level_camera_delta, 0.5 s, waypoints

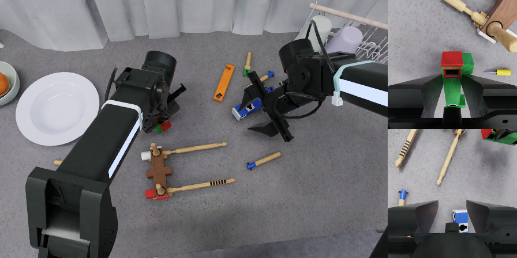R 130 632 288, -50 86 2, -49 -31 82, 46. L -85 675 309, -4 97 23, -78 12 -62, 26. Camera 756, 1 92 38, 100 -1 0

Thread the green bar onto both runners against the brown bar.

R436496513529468519501 L529462468495525463474
